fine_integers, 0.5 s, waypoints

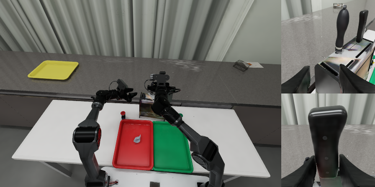R 440 -18 416, 96 -10 -24, -9 -99 5, 29. L 482 153 284, 60 -74 -31, -78 -63 -3, 41. Camera -120 74 894, 69 3 -72, 6 -100 1
44023,-1771,41620,24024,-582,18684,2933,48240,15307,28375,19811,-9724,14660,4086

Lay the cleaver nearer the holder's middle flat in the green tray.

38593,-2132,42015,23281,5892,17361,0,48238,15304,28378,19795,-9738,14651,4224
